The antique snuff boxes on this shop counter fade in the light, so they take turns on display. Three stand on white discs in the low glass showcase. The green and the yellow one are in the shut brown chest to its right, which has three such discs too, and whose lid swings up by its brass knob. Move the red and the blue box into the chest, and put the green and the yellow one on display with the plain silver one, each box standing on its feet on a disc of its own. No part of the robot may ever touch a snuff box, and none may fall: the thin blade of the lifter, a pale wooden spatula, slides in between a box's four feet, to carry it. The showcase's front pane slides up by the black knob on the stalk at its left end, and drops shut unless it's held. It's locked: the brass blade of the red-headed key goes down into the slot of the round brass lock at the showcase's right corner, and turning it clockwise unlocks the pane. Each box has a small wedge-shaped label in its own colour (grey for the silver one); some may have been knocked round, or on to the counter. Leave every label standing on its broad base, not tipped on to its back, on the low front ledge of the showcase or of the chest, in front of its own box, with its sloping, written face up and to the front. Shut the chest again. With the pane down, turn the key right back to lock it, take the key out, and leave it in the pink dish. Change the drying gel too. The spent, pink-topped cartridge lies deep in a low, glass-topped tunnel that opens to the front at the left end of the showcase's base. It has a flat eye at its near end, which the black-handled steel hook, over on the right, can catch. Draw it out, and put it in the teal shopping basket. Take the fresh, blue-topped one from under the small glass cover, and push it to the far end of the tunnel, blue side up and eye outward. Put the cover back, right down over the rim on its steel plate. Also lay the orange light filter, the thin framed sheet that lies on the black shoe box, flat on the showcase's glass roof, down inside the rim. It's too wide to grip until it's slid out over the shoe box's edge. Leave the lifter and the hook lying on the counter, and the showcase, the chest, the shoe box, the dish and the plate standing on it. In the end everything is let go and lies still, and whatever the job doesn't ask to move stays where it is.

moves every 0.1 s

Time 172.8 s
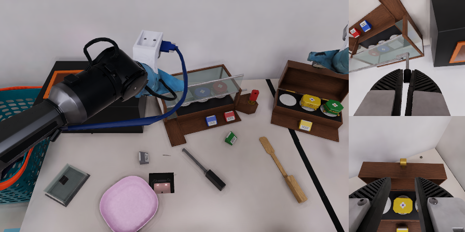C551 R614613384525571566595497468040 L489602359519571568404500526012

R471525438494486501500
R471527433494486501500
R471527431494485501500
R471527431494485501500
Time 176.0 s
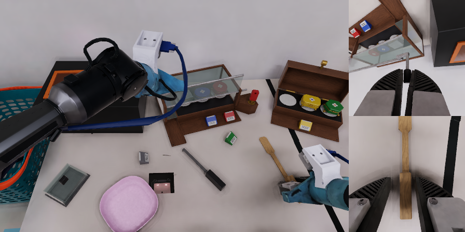C551 R576651310486586549597502524040 L489602359519571568404500527012

R502502502
R502502500
R502502500
R502502500
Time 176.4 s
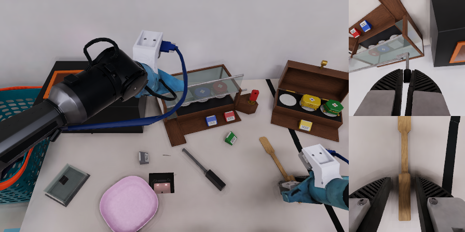C551 R577651311487586550597501524040 L489602359519571568404500527012

hold
hold
hold
hold
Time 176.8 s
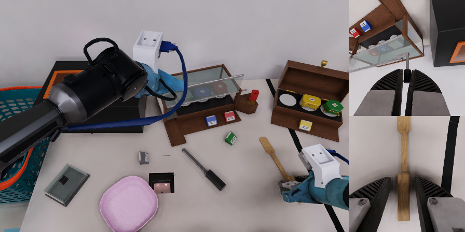C551 R577651311487586550597500525040 L489602359519571568404500526012

R500500499500500500460
R500500500500500500460
R499500499500500501473
R498501499499500501483
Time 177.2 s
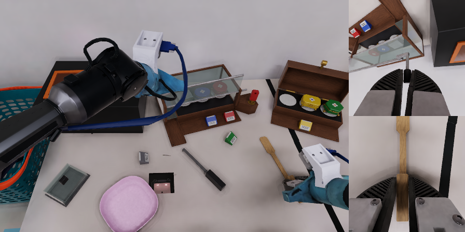C551 R577651311488586550597499524018 L489602359519571568404500526012

R497500499499500501483
R498500499500500501483
R499487500
R498474499
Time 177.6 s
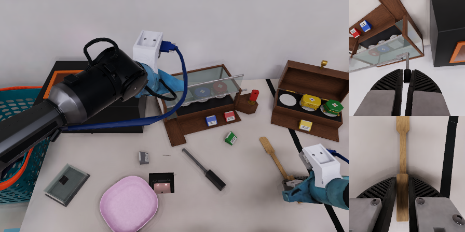C551 R577651310487586549597501524018 L489602359519571568404500526012

R488463509
R481456521
R469466532502499498490
R462476539503500498490
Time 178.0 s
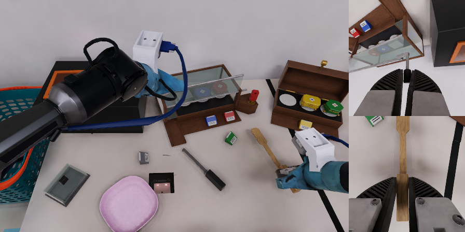C551 R568641315485587546596502527018 L489602359519571568404500527012

R460485543504500499490
R461487548505500499490
R468489549505500499490
R474489551506501500490
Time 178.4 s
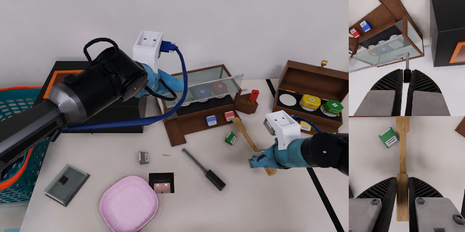C551 R557641327486589544596501528018 L489602359519571568404500526012

R481491549506500500490
R485492548506500500490
R488491544506500500490
R489491540505500500490
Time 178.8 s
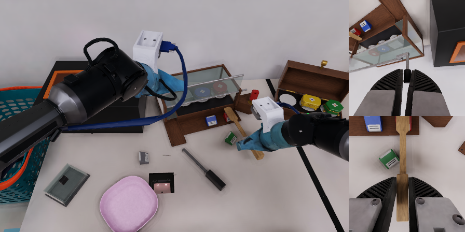C551 R553643338487589544596501527018 L489602359519571568404500526012

R492490529505500501490
R494488523506499501490
R494484523509499501490
R495483523509500501490
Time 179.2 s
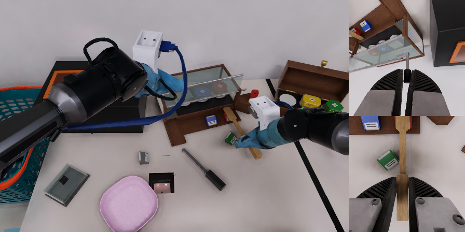C551 R553644339488591541596501527018 L489602359519571568404500526012

R495483523510500501490
R494483523510500502490
R494483523510500502490
R494482523510499502490
R499492506505500501490
R504500491500500500490
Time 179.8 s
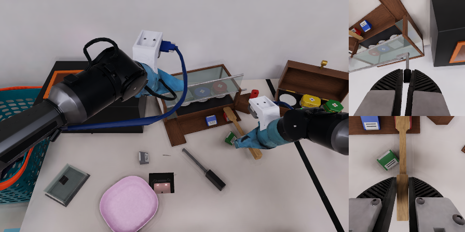C551 R553644338488591541596501527018 L489602359519571568404500526012

R506493485
R507484480
R507477480
R506472484
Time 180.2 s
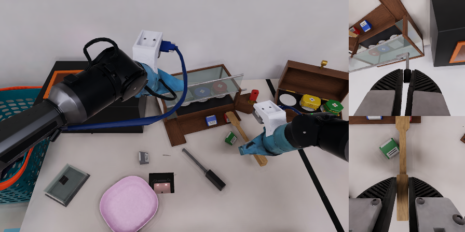C551 R554641331488591539596501528018 L489602359519571568404500526012

R504478493
R503485499
R502490504503501500490
R501490505503501500490
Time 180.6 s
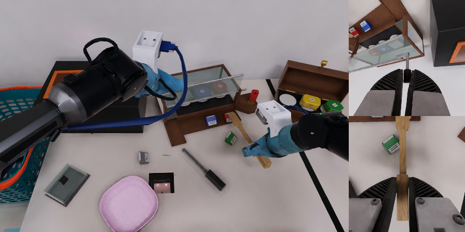C551 R555639329488592538596502528018 L489602359519571568404500526012

R501490506504501500490
R501490506504500500490
R500491506504500500490
R500493505
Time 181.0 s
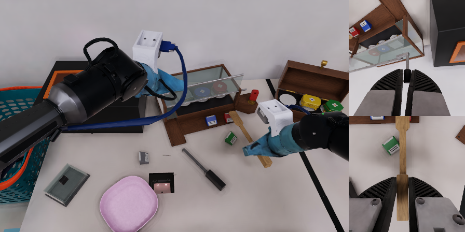C551 R555638329488591539596501527018 L489602359519571568404500526012

R500495505
R500497504
R500498503
hold
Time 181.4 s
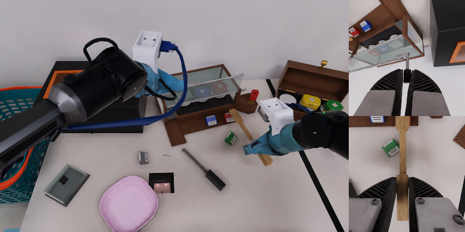C551 R555637330488591540596501527018 L489602359519571568404500526012

hold
R500500505505499501490
R501500508510498502490
R498503516509498502490
R493506521504499502490
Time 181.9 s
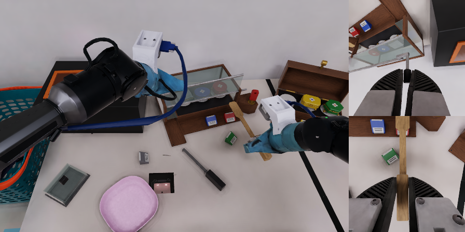C551 R555636335486586549596499529018 L489602359519571568404500526012

R490509526
R489509528
R489508527
R489507524
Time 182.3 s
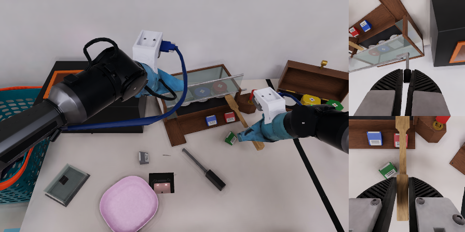C551 R553638344486586549596499529018 L489602359519571568404500526012

R492506514
R494505506
R497505500
R497504499
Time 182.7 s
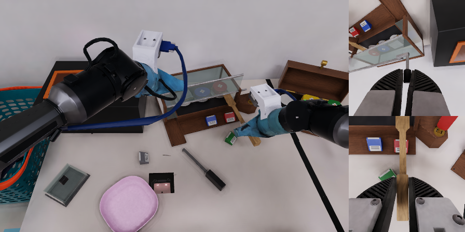C551 R552638347486586549596499529018 L489602359519571568404500526012

R497504499
R497504499
R498503499
R499502499
hold
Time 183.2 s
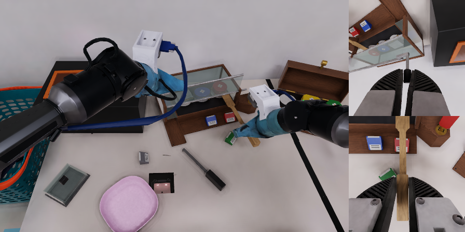C551 R552639346486586548596500529018 L489602359519571568404500526012

hold
R499505501499501500490
R499511502498501499490
R499512505
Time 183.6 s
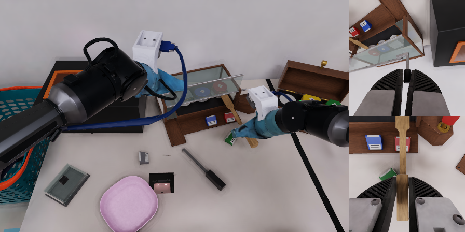C551 R551641347486587547596501527018 L489602359519571568404500526012

R499509507499501499490
R499505509
R499502510
R498501514
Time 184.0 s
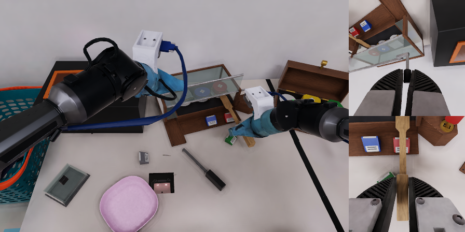C551 R550643349486588546597501526018 L489602359519571568404500526012

R497500516
R496499519
R495498519
R495498519
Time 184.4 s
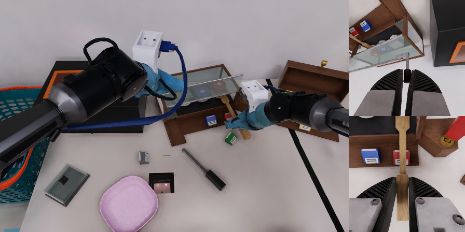C551 R548643356486587547597501526018 L489602359519571568404500526012

R496498518
R496499517
R496499517
R498499510
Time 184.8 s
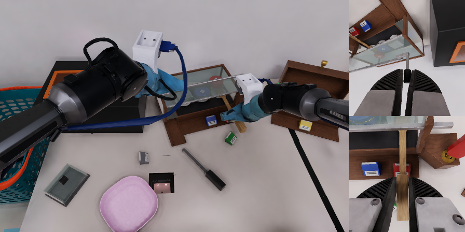C551 R547644362486587547597501526018 L489602359519571568404500526012

R501499504
R503495501
R503492500502499499490
R503488500503499499490
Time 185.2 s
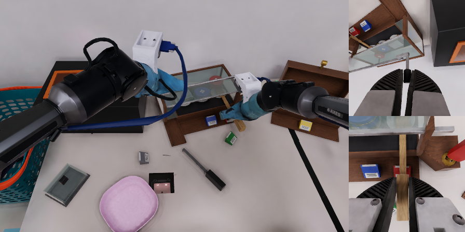C551 R546643363486587547597501526018 L489602359519571568404500526012

R503484500504499500490
R503486499504499500490
R503490499
R502495498
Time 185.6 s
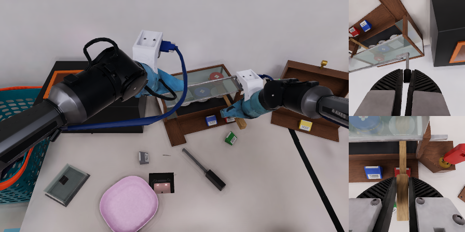C551 R546641363486586549596501527018 L489602359519571568404500526012

R502496499
R502496499
R502495499
R502496499
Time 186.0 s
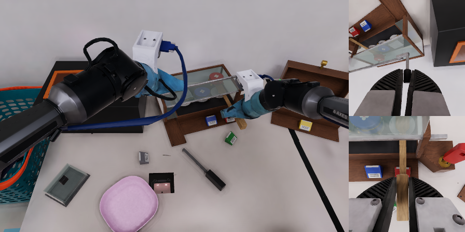C551 R546640363486586549596501527018 L489602359519571568404500526012

R502497500
R502499500
R501499501
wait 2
R500503500499501499490
R498507500498500499490
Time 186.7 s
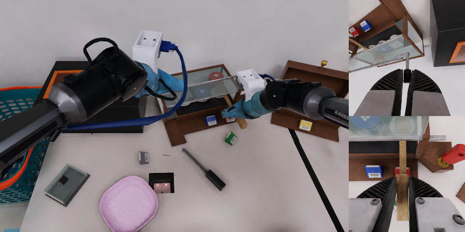C551 R547640363486586550596500527018 L489602359519571568404500526012

R498509500
R497511500497500499490
R497511500
R498510501
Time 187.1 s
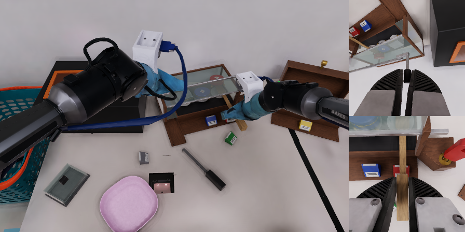C551 R547642362487587548596500527018 L489602359519571568404500526012

R498507501
R498505501
R501504493
R504504485
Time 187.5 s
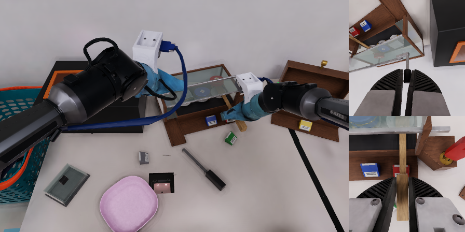C551 R547643362487587548596500526018 L489602359519571568404500526012

R506504477
R506503475
R506502475
R506501475
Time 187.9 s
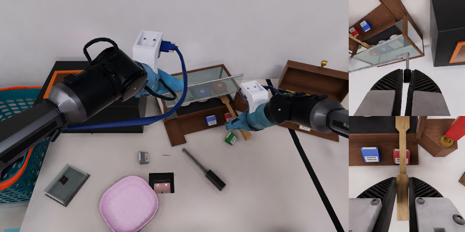C551 R549643353487587548596499527018 L489602359519571568404500526012

R506501476
R506502477
R505497484
R503491490
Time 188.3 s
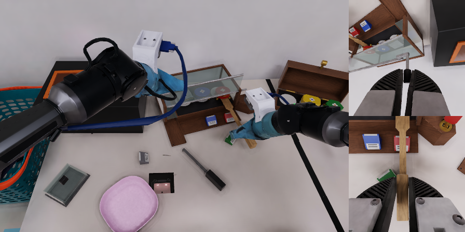C551 R551642347487586548596499528018 L489602359519571568404500526012

R501492495
R500497495
R500501497
R500502497
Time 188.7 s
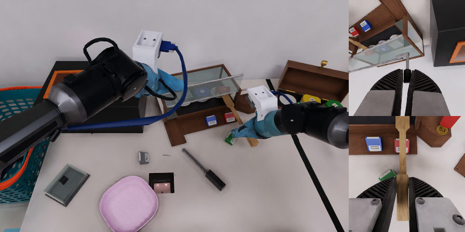C551 R551640347487586549596499527018 L489602359519571568404500526012

R500502497
R500502497
R500502498
hold
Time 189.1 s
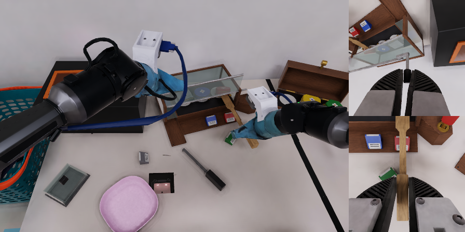C551 R551641346487587548596499528018 L489602359519571568404500526012

hold
hold
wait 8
R503504498
R506509495499500500490
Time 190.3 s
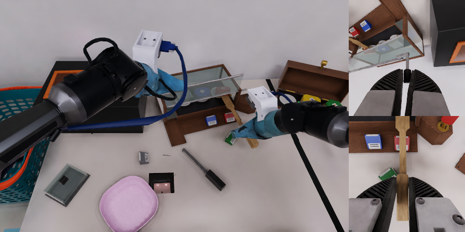C551 R551641346487587548596500527018 L489602359519571568404500526012

R505510498
R503510501
R499507507
R497504511
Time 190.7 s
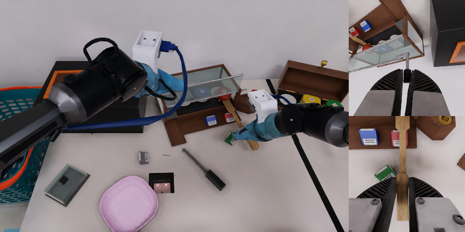C551 R552644346487588546596500527018 L489602359519571568404500526012

R494501517
R493499521
R492498523
R491498523
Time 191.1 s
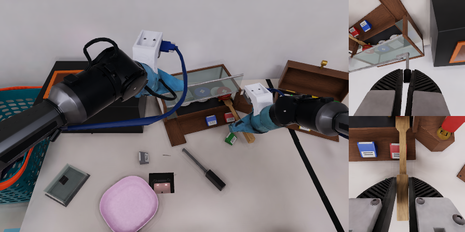C551 R551644354487587547596501526018 L489602359519571568404500526012

R492499521
R492500519
R494499512
R497500505
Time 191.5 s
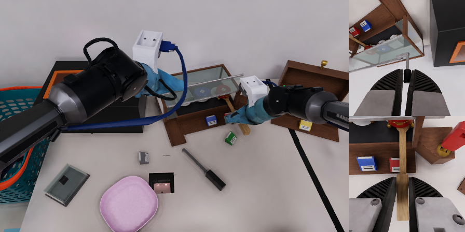C551 R549644360486587547597501526018 L489602359519571568404500526012

R499497500
R500493499501499499490
R500489499503499499490
R499484499504499500490
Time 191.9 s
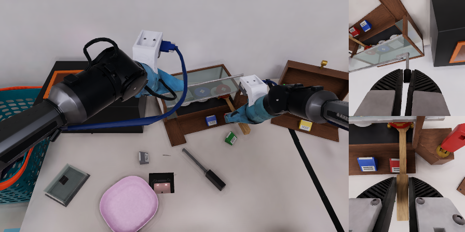C551 R549643360486587547597501526018 L489602359519571568404500526012

R499486499504499500490
R499490498
R499495497
R499497497
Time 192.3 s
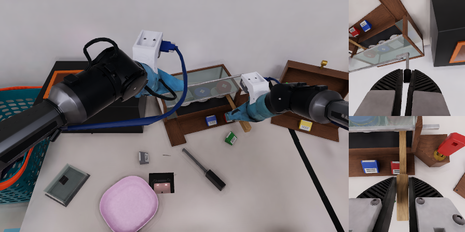C551 R549640360486586549597501526018 L489602359519571568404500526012

R500497497
R499497497
R499497498
R500498499
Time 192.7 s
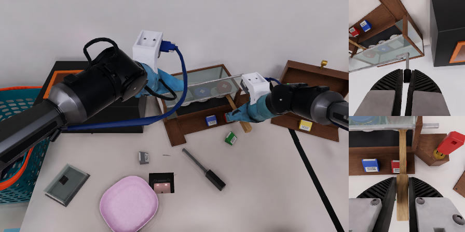C551 R549640359486586549596500526018 L489602359519571568404500526012

R500499500
hold
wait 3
R504499487
R509499472
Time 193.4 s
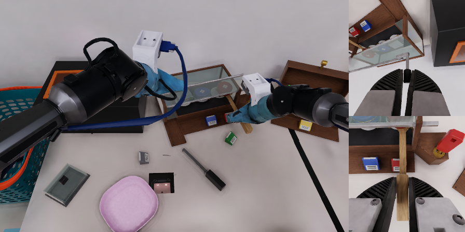C551 R550639357486586550596500527018 L489602359519571568404500526012

R514499456
R516499449
R524497444499502500490
R530497442499505500490
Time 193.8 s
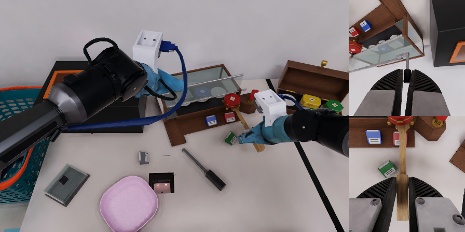C551 R555638340487585551596498528018 L489602359519571568404500526012

R549496457499515501490
R566498473498525501490
R556500485497532502490
R537501488498535502490
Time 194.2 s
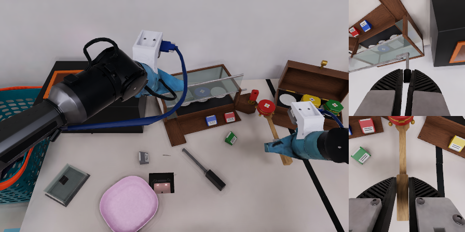C551 R572636331500585553600500502018 L489602359519571568404500526012

R517504491498534501490
R508505493498534501490
R512505512499527500490
R519506531498520499490
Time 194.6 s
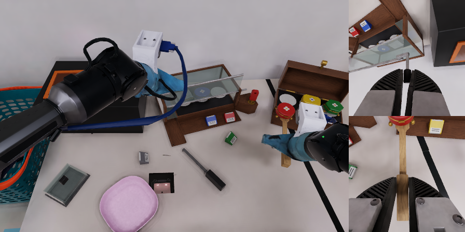C551 R575637331516585550595501469018 L489602359519571568404500526012

R521504542499511499490
R520503544499506499490
R518503541
R516503540
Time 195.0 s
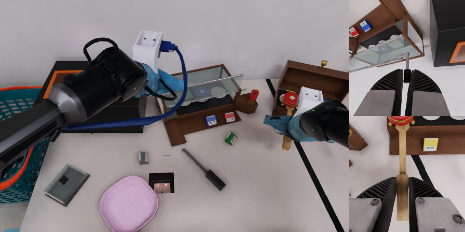C551 R581638345520585548593499463018 L489602359519571568404500526012

R515504535
R513504532
R509503521
R506502511
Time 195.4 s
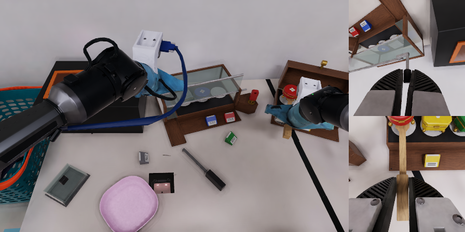C551 R584639353520585548593499463018 L489602359519571568404500526012

R503506505
R503510503
R503511502
R504512501498501501490
